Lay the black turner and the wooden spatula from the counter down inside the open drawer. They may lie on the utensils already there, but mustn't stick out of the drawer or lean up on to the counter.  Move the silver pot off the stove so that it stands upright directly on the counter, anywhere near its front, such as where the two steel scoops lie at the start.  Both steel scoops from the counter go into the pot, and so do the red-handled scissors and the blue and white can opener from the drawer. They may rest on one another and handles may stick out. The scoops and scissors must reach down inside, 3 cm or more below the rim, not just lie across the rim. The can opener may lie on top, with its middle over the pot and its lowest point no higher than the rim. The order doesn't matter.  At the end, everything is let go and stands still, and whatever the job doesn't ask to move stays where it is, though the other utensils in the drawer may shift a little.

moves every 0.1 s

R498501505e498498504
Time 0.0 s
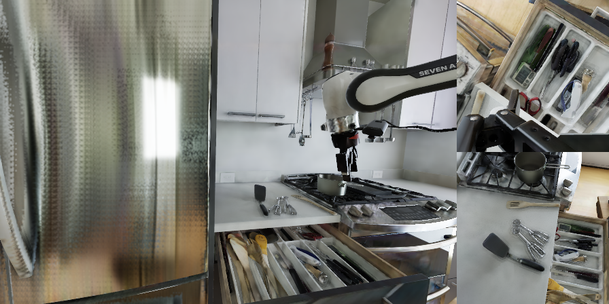C504 R610531384528596506427525437088e673469295

R493503520499501503500e491494515
R488507544497503507500e483488532
R484512573496506510500e473483553
R484520602495509513500e464480576
R490530625494511515500e460483595
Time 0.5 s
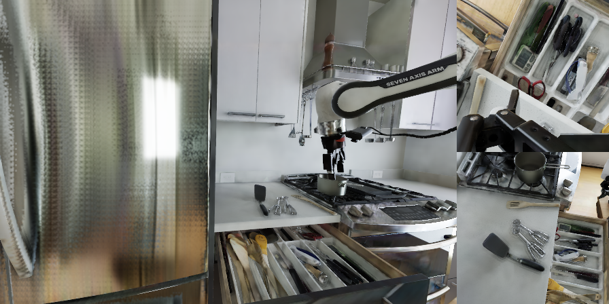C504 R608535403519598504421518441088e668465306

R493525597494508511500e469488578
R501533605495509511500e471495586
R510540613498511511500e476504591
R525549625500513512500e480512597
R522538595500510509500e486512575
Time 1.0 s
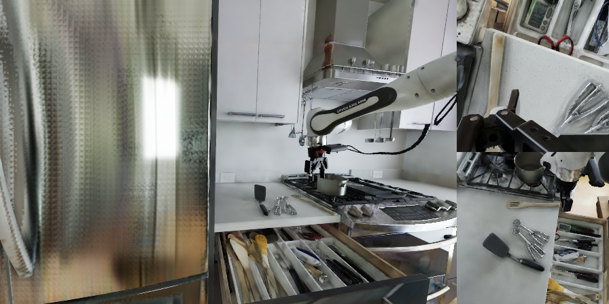C504 R614551443506600499411505454088e659464335

R530543592500510507500e488517574
R530542583501509506500e492521567
R532539576502508505500e496522560
R528531560502506504500e499519548
R514518539502503504500e500513531
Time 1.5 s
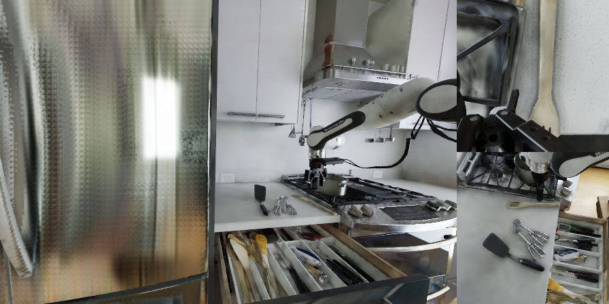C504 R629568469503600499406502465088e656470357

R500504522502501503500
R492495511502499503500
R492492507502499503500
R494493506
R496494505
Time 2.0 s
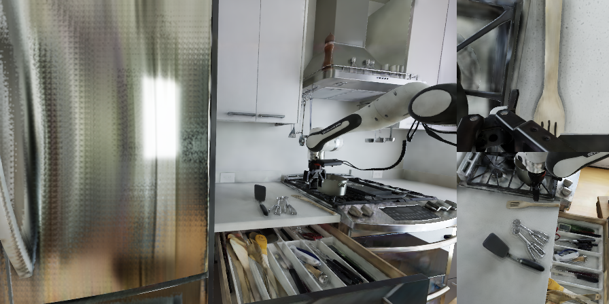C504 R628568472501600500406501466088e656471360

R498495504
R499497503
hold
hold
hold
